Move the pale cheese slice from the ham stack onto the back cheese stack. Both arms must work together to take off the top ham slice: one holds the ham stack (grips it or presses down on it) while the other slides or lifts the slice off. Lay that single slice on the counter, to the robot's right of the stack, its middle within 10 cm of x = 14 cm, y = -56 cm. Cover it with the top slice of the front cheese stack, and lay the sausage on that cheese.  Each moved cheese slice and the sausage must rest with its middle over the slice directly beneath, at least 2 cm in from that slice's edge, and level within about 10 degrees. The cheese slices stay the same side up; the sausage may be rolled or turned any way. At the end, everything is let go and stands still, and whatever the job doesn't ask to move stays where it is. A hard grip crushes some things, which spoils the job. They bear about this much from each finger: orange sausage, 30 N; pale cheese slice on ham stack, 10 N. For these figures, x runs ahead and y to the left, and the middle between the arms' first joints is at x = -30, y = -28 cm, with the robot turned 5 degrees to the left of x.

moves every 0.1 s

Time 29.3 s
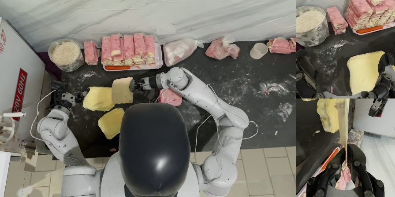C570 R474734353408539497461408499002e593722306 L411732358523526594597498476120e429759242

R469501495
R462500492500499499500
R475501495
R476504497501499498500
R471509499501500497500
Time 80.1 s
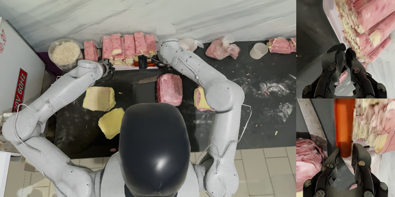C570 R511747397477592531491466594023e567664315 L451738387522579557516439577000e386683289

R503489498
R502491498
R502492498
R502491498
R502491499
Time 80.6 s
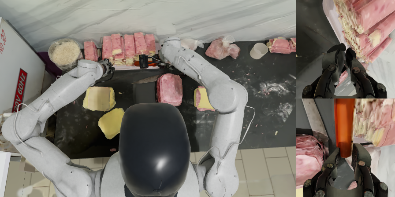C570 R513744395477592531491466594023e569661313 L451738387522579558517439577000e386682289

R501493499
R501496500
R500498500 Le501494500
R500498501 Le501494500
R500498501
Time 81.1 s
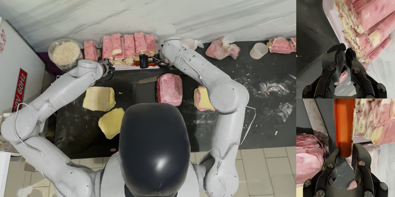C570 R513743395477592531491466594023e569661313 L451738387522579558517439577000e386680289

R500498501
hold
hold
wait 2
R514499496500501500500
R529498491500503500500
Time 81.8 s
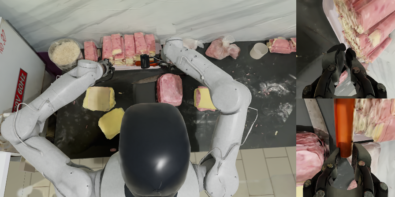C570 R516742394477592532492466594023e572660312 L451738387522579558517439577000e386680289

R537498489500504500500
R526499492
R525499492500502500500e525499492
R530499490500502500500e531500490
R536499489500503500500
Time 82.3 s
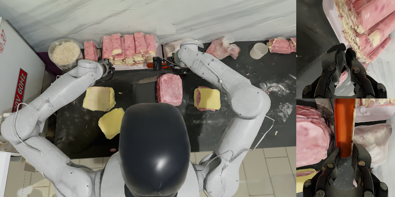C570 R532741389478592533497466594023e586657306 L451738387522579558517439577000e386680289

R523499492
R525499492500503500500
R530499490
R537499490500503500500
R524500492e522505489
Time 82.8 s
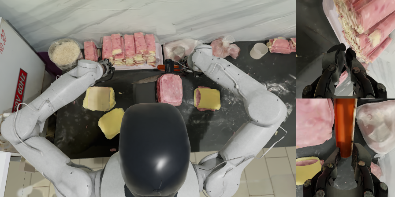C570 R546740385480592534501466594023e597657299 L451738387522579558517439577000e386680289

R524500492500503500500e523507488
R529500489
R536499488500503500500
R524499492
R524500492500502500500
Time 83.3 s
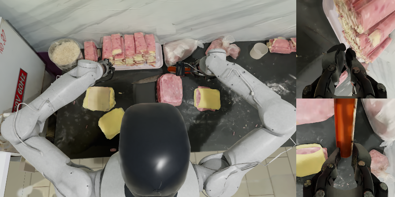C570 R559740380481592535505465594023e608659292 L451738387522579558517439577000e386680289

R530500489500502500500
R536500487499504500500
R523500491e517511486
R521503489e519514485
R525506484500501500500
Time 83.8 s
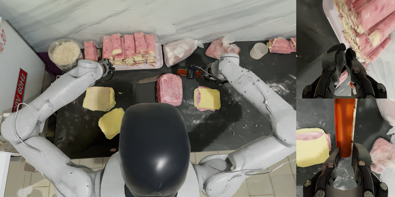C570 R573740374482592535508466594023e618664283 L451738387522579558517439577000e386680289

R531507481
R529509479500502500500
R526511477
R524513475
R514508485
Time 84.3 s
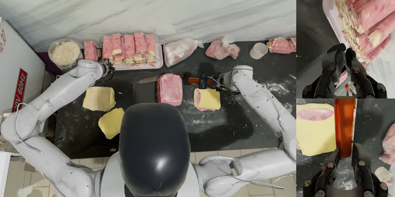C570 R586745364484592536510466593023e628676269 L451738387522579558517439577000e386680289

R512509484
R517512478
R520517473
R511510483
R508514486
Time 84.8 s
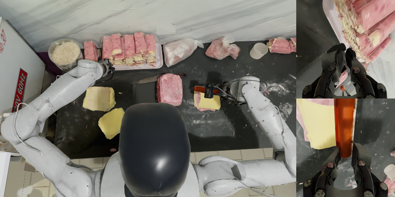C570 R595751354484592535510466593023e632693258 L451738387522579558517439577000e386680289

R512518483
R509518485
R505520490
R501522493
R500519496
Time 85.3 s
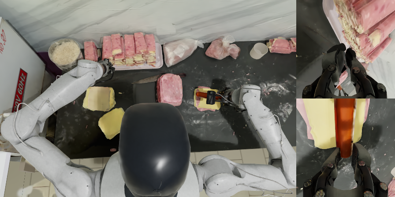C570 R598759350484592536510465593023e632702252 L451738387522579558517439577000e386680289

R499515497
R500512498
R500510498
R500510498
R500508498
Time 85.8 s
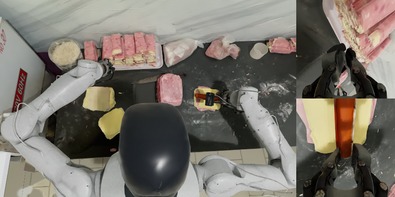C570 R598764349483592536510465593023e632702252 L451738387522579558517439577000e386680289

R500508498
R500509499e501493501
R499509499e501493501
R500506498
R500503498
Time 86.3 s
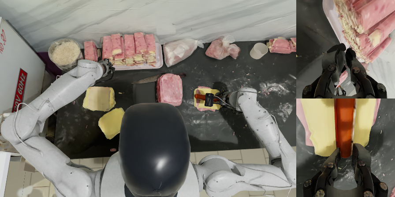C570 R598766349483592536510465593023e632701252 L451738387522579558517439577000e386680289

R500502499
R500502499
R500502499
R500502499
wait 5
R500500500500500500518
R500500500500500500518
R500499500500500500514
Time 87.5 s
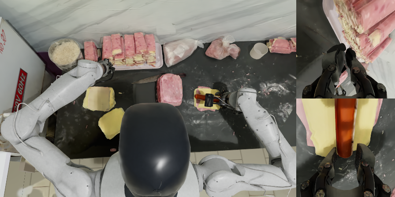C570 R598767349483592536510466593038e632701252 L451738387522579558517439577000e386680289

hold
hold
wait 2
R502487497
R504475493
R509465496502502501500
